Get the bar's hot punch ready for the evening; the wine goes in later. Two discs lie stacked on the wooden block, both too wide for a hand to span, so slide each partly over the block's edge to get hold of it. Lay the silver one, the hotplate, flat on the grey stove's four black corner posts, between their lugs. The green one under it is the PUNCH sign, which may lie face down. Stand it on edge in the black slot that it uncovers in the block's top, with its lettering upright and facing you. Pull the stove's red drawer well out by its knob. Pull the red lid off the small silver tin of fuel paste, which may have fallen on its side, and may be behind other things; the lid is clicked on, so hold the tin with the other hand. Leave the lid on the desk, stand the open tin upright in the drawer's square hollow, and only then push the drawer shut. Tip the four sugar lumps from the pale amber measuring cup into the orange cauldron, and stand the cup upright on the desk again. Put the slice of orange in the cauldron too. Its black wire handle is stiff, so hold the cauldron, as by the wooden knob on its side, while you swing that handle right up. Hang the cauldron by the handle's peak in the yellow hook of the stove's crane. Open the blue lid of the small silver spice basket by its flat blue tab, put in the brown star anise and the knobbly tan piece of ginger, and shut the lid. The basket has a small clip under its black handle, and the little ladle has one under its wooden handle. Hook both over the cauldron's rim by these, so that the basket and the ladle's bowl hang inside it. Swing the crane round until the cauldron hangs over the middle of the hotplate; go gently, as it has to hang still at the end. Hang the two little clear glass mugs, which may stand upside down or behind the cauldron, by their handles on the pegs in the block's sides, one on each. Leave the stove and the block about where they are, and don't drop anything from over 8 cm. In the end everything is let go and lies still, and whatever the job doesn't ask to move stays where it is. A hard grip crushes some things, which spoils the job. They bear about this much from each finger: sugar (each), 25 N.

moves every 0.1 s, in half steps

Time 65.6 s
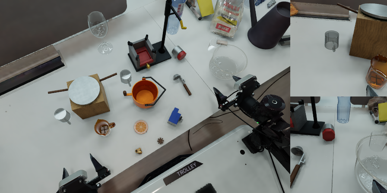C568 R579667333451526583586495551086 L446667259451522585587499550086

R472494477495490488493
R441488454490480473493
R413484438488466456500
R399488435487460446500
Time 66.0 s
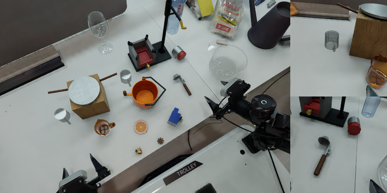C568 R565666323442544569570484569079 L446667259451522585587499550086

R390498434489452443500
R391504437492448442500
R393510441495442441500
R392514440496436442500
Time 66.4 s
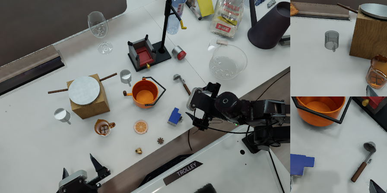C568 R543667311444571544531469590079 L446667259451522585587499550086

R393520441496430442500
R397524443496426442500
R404528447497422445500
R409530450499420446500
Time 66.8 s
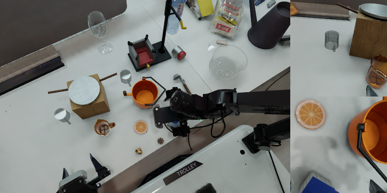C568 R521671302459589518476470592079 L446667259451522585587499550086

R413534454499418446500
R418538457499416446500
R434542466498422451500
R447542476499426453500
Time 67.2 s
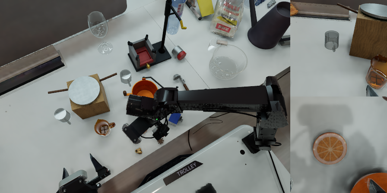C568 R501679296484599504428486568079 L446667259451522585587499550086

R469534489500444463500
R490528494498456471500
R504512498498476483500
R511502497498490492500
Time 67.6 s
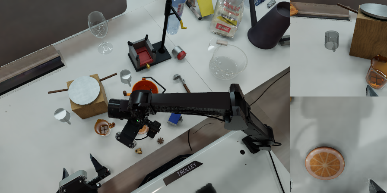C568 R497684296497600501413497550079 L446667259451522585587499550086

R511496497
R506494497
R507494495
R507494495
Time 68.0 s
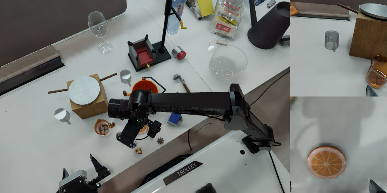C568 R498684296498600501413498549079 L446667259451522585587499550086

R506496497
R504496498
R501496498
hold
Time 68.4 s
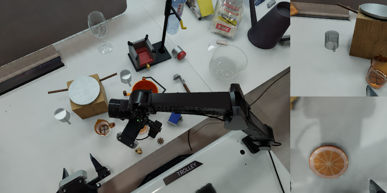C568 R498684296499600500413499549079 L446667259451522585587499550086

hold
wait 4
R500526500
R500552500
R498560499
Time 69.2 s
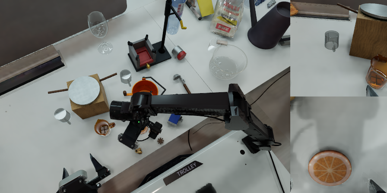C568 R499687295499600500413499549079 L446667259451522585587499550086

R496554502
R496536502
R499522502
R501512503501500498470
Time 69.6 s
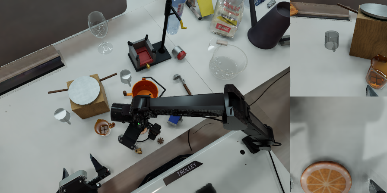C568 R498693295498600500413498549073 L446667259451522585587499550086

R503512502499500497470
R503512502499500497484
R501512503
R500512504
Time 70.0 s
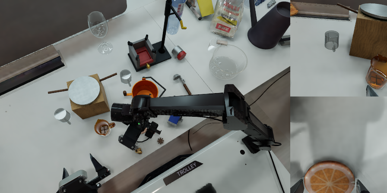C568 R498692295498600500413499548051 L446667259451522585587499550086

R500510504
R498510503
R499510502
R499510502
R498508503
R498510503
R498510503
R499510502
R499508502
R498510503
R498510503
R498510503
R499508502
R499510502
R498510503
R498508503503500499522
R499510502503500499522
R495510504502500501512
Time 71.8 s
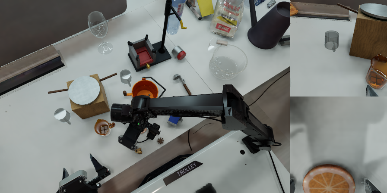C568 R498694295498600500412499548071 L446667259451522585587499550086

R503502502
R503500502
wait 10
R503498502
R504496505
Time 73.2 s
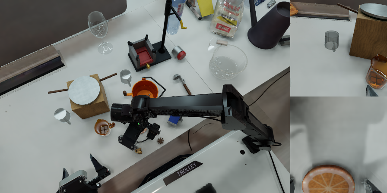C568 R498694295498600499412499548072 L446667259451522585587499550086

R502496504500500500476
R503496502500500500476
R499496502501500503488
R497496498499500502492
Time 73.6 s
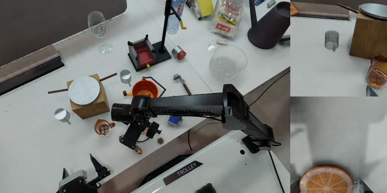C568 R499694295499600500412499548057 L446667259451522585587499550086

R497496498499502502492
R497496501499502502492
R497496501
R498496499
R497496498
R498496499
R498496499
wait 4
R498498496
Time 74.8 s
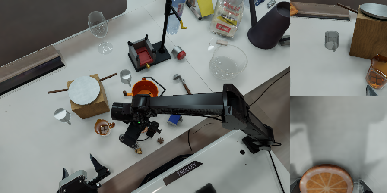C568 R499694296499600500412499548057 L446667259451522585587499550086

hold
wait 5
R504464500
R511428502
R535392507500504500490
